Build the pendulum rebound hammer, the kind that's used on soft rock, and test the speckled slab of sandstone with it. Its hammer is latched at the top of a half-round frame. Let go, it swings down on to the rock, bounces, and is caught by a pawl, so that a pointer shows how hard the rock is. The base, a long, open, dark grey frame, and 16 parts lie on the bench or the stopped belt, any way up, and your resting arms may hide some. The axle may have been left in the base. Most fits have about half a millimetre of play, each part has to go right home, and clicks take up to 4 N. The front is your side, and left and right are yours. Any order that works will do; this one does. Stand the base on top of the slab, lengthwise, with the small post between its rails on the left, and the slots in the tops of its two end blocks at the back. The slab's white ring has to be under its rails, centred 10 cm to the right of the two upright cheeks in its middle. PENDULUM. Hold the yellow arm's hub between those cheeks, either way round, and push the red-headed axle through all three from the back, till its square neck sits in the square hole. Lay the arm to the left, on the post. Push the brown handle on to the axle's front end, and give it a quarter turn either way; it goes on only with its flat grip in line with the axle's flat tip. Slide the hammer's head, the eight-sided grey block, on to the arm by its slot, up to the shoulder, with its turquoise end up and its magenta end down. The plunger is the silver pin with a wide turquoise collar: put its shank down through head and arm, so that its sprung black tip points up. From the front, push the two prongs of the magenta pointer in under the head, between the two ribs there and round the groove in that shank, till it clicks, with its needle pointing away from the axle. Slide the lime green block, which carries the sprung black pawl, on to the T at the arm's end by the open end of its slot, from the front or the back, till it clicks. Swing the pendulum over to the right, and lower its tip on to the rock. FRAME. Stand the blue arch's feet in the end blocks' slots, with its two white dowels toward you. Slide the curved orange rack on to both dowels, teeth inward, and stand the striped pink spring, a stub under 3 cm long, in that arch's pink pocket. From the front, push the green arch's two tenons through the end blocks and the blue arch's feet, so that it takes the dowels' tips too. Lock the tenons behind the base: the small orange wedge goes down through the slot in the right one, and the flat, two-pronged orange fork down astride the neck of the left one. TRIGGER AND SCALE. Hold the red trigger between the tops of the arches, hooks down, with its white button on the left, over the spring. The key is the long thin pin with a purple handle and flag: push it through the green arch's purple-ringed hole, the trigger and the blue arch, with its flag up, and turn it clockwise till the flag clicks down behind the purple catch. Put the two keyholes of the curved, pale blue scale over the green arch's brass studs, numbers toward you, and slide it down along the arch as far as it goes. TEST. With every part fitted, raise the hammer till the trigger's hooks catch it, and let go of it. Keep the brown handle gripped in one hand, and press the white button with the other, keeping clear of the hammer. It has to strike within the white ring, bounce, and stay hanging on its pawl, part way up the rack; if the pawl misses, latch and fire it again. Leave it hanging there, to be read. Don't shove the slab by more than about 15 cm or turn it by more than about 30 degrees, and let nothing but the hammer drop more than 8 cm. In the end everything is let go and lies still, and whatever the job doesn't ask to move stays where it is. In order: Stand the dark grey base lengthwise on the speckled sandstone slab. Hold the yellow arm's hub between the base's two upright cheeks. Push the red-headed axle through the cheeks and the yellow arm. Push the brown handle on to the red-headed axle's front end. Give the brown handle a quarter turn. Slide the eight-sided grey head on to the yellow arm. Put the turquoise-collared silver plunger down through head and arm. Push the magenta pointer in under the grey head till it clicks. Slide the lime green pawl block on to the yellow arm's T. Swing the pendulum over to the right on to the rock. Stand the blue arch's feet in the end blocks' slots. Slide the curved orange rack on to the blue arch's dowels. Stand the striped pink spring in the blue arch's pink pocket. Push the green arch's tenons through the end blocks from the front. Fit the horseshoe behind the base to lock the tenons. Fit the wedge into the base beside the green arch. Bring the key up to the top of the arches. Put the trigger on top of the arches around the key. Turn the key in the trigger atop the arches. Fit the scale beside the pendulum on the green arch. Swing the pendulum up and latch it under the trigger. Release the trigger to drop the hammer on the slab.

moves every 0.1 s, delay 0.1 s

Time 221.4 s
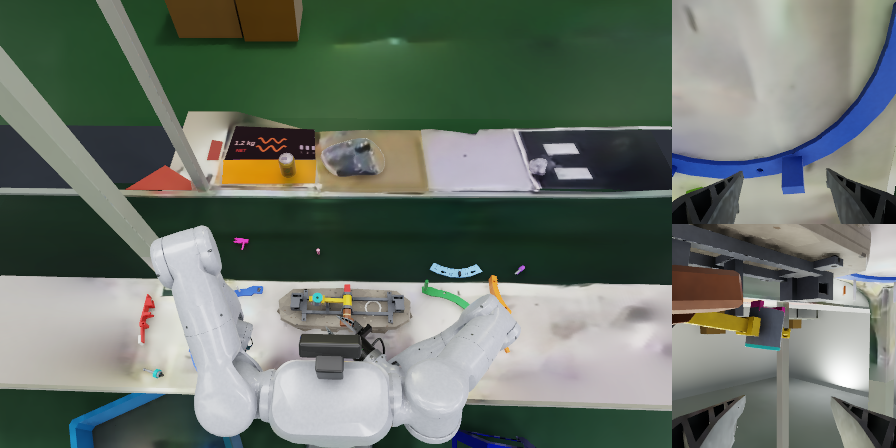C557 R489792353432514572428499431045e587733332 L397802336457590511479502402045e422667345

L485502493
L488502493500501501500
L488502494
L487502493499500502500
